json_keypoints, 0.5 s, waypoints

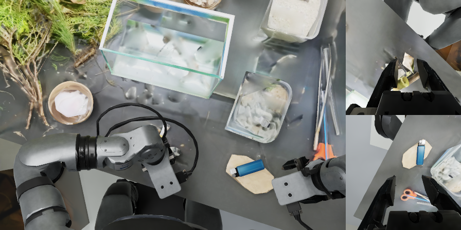R 120 -273 121, -12 19 -97, 95 32 -6, 54. L 152 -8 22, -24 -20 -95, -42 90 -8, 38. Camera 146 5 850, 15 -4 -99, 1 -100 5
{"right": {"points": [134.5, -295.4, 238.2, 84.9, -284.3, 123.4, 155.2, -260.9, 119.3]}, "left": {"points": [181.0, 16.1, 135.9, 139.7, 18.7, 19.5, 164.0, -33.8, 24.2]}}

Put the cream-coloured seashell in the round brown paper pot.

{"right": {"points": [134.5, -295.4, 238.2, 84.4, -284.4, 123.4, 155.3, -260.8, 119.2]}, "left": {"points": [180.2, 16.4, 131.9, 142.1, 9.8, 16.7, 158.1, -24.6, 19.7]}}
